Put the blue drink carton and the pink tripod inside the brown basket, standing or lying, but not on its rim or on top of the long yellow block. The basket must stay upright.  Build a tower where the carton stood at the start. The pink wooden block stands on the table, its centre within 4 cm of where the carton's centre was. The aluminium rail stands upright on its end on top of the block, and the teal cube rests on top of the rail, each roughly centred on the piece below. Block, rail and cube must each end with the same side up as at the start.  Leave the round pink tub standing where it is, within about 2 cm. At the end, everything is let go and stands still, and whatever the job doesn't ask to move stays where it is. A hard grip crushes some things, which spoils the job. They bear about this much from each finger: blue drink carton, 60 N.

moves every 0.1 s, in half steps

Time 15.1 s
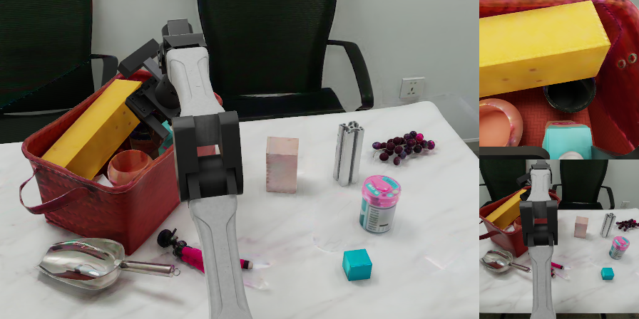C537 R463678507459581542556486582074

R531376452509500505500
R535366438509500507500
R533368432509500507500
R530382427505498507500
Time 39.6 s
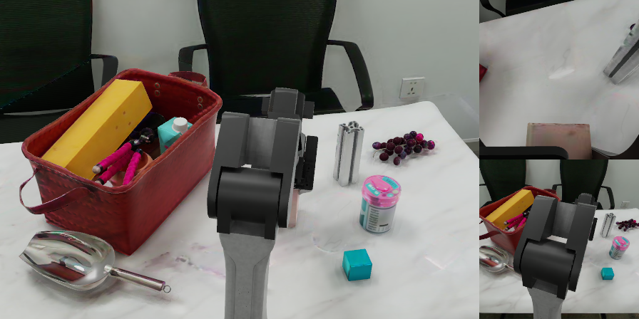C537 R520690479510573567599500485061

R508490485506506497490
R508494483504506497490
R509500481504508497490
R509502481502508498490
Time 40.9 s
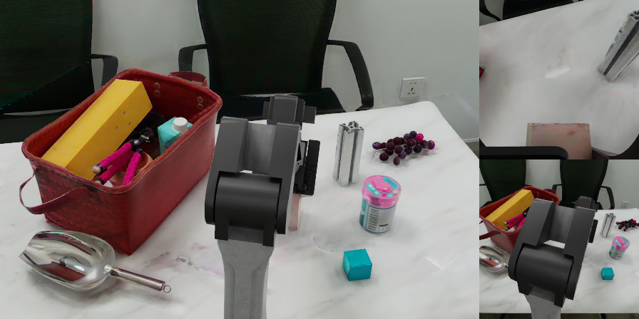C537 R521690477513571569598500482061

R503500496
hold
hold
hold
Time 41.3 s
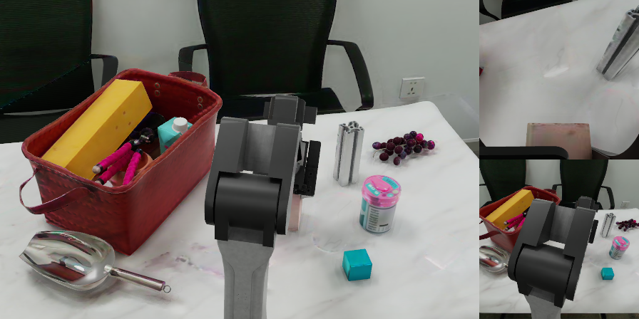C537 R521690477513571569598500481061

R498500500500498500514
R498500500500498500513
R498500500500498500512
R498490512
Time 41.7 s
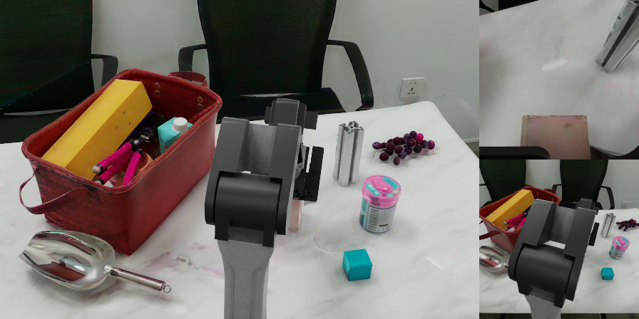C537 R521693475513573567598500481073

R498484516506498499500
R498484516506498499500
R498484516506498499500
R491460489506498499500
R487436462
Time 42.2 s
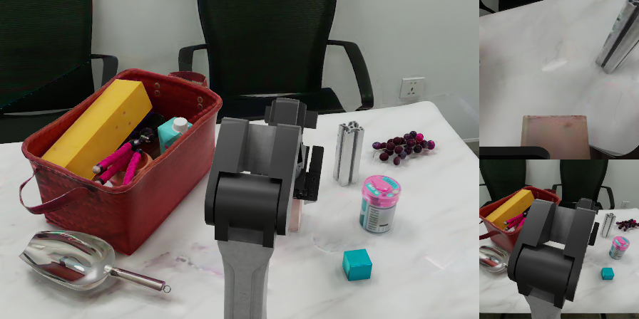C537 R521691474513573567598500481073

R495412447506494499500
R503404446508490497500
R531438482506480499500
R550464519504472499500
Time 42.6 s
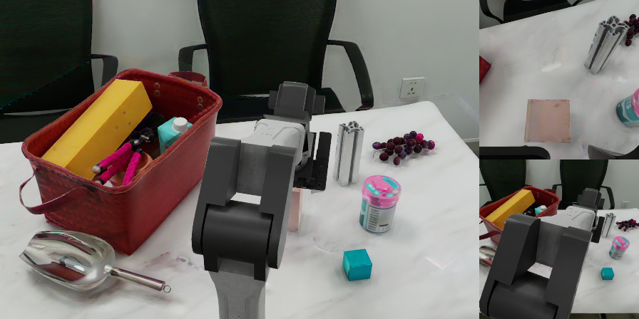C537 R525678467513571569598499483073

R560474548506466499500
R539488544502468500500
R535496543502464502492
R538494547502462502492
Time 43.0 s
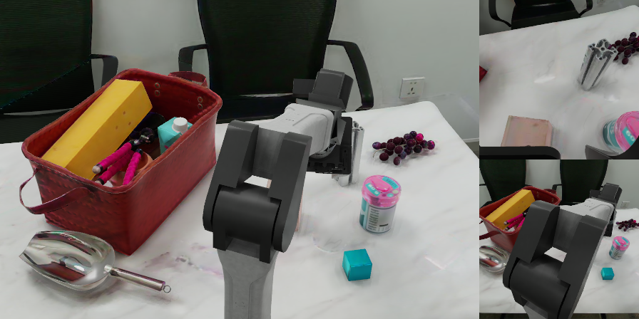C537 R534675473505570572600499494065

R555488558506460501500
R540492546506466501500
R538492547506466501500
R542492550504464501500
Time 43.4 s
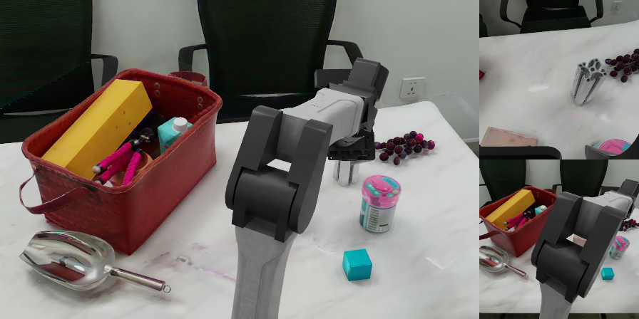C537 R543673480495569572600500507066

R555490558506462501500
R546494547508468499500
R537496541508470499500
R525496536506472501500
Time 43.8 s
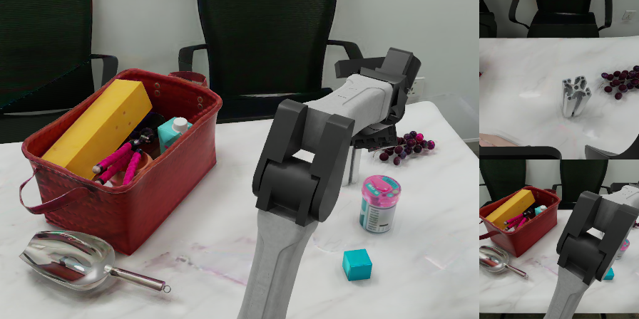C537 R551672486487568572598500518066

R525498536506474501500
R526502530506478501500
R521504525504482501500
R517506522504484501500
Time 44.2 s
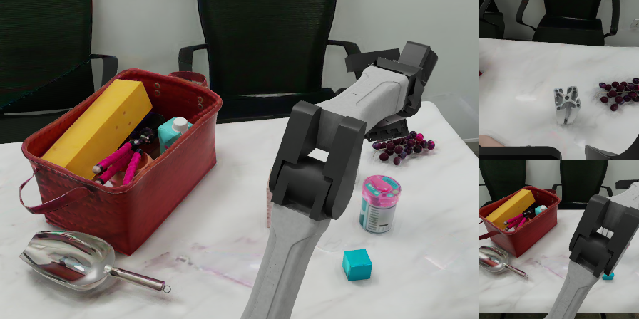C537 R556670490480566572596499528066

R513506520504486501500
R512508518504488503500
R514510516502488502500
R514512516501490504500
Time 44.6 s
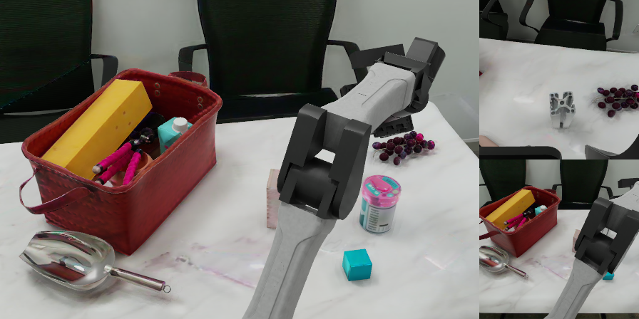C537 R558669493477566572595498532066

R512512514502490502500
R505514509502492502500
R501514506500494502500
R499514506
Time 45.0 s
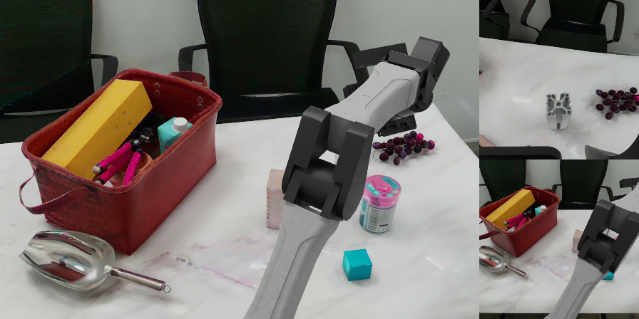C537 R560669493476565572594497534066

R499514506
R499516506
R497516504
R500510502
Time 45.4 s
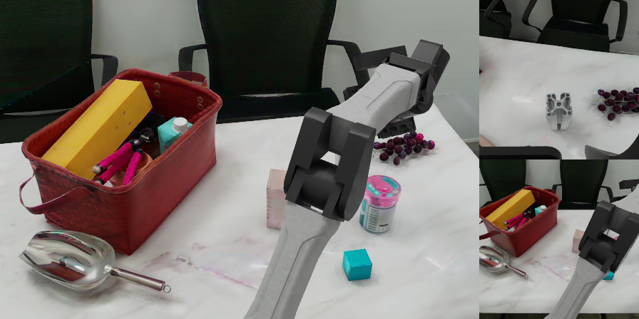C537 R559671494474566571594499535066

hold
R500494502
R502496500
hold
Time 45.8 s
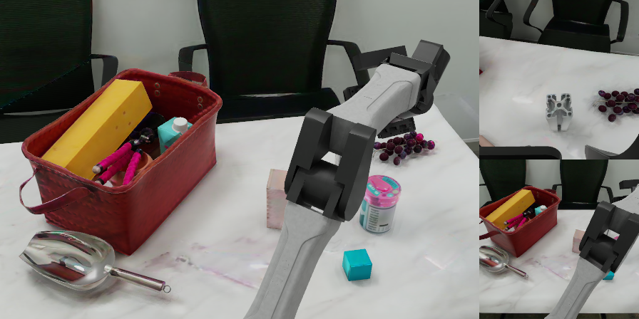C537 R559671494474565571594499535066

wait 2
R493516523500498502500
R484532544
R479540552
R471546549
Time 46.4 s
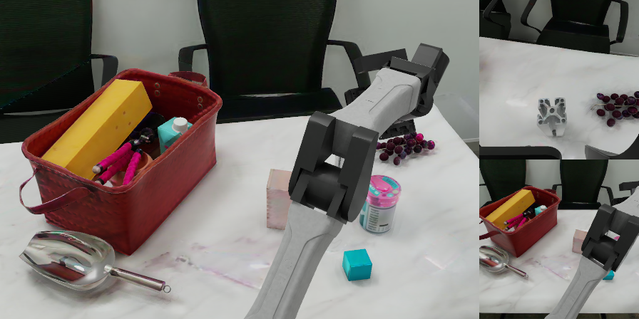C537 R560675499473565571593499536066

R468538544
R473528539
R480524530
R487524524
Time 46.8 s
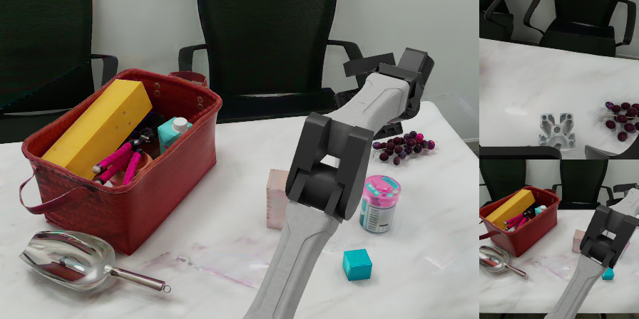C537 R556679504471564571593500537066

R489524523
R489520521
R487518520
R487516520
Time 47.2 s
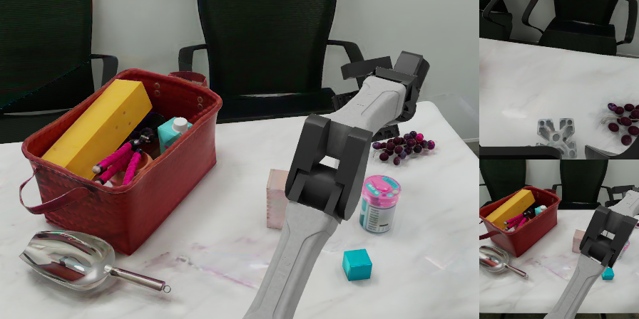C537 R556682506472564571593500537066

R487518520
R487516518
R490512513
R492506511
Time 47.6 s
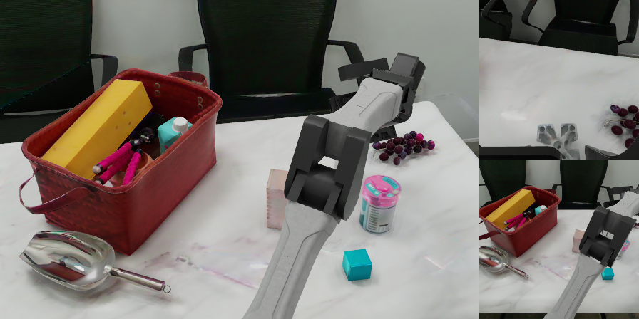C537 R555683507472564571593500537066

R494504511
R495504509
R493508509
R493508507
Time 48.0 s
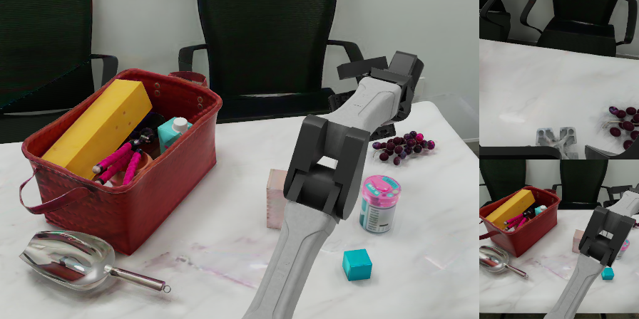C537 R555683508473565571593499536066

R494508503
R498506500
R502502498
R501502496
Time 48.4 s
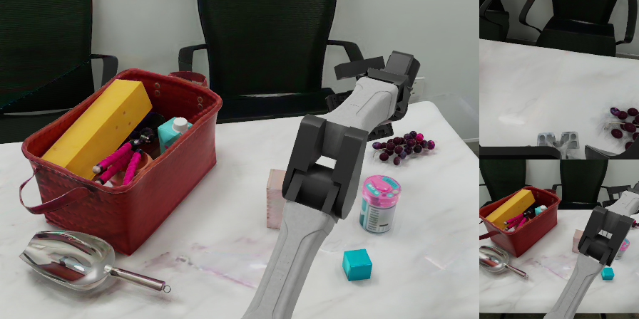C537 R554684509473565571593499536066

R501502496
R501502496
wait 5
R498502498500498500460
R498502498500498500460
R496502497500498500469
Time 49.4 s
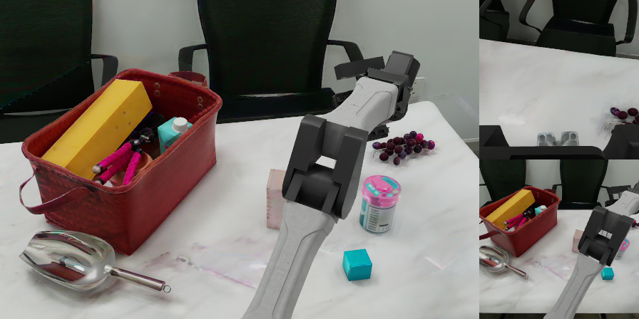C537 R554684509473565571593499536037

R496502497500498500483
R498502498500498500483
R498502498500498500483
R497466496504498499490
R495428493508500497490
R485394478511506495490
